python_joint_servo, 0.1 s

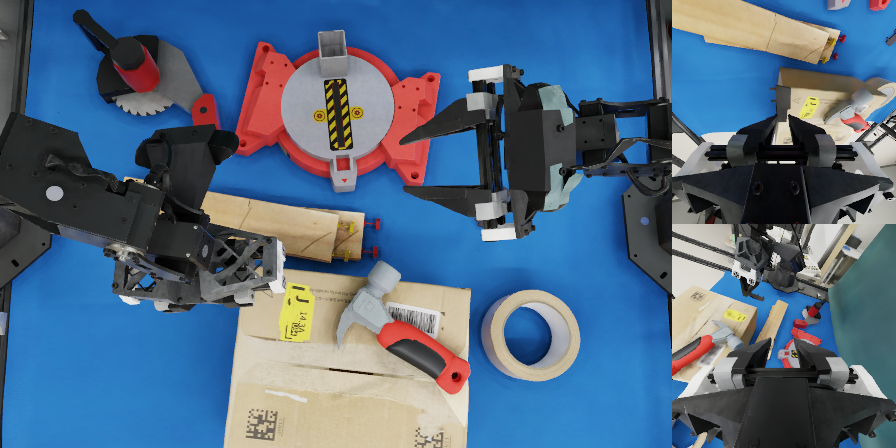R joints -3 -23 46 -3 3 -9, 10 -73 238, 5 87 -50, 94 12 31, 38. L joints -13 -3 21 -9 60 -103, -108 114 168, -13 -16 -98, 8 -99 15, 17. Camera -178 7 784, 23 0 -97, 2 -100 1
right.servo_j([-0.048, -0.405, 0.810, -0.051, 0.055, -0.163])
right.gripper.move(0.038)
left.servo_j([-0.219, -0.061, 0.374, -0.149, 1.046, -1.790])
left.gripper.move(0.017)

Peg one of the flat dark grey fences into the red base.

right.servo_j([-0.065, -0.278, 0.647, -0.031, 0.185, -0.229])
right.gripper.move(0.037)
left.servo_j([-0.138, -0.181, 0.499, -0.237, 0.945, -1.600])
left.gripper.move(0.000)
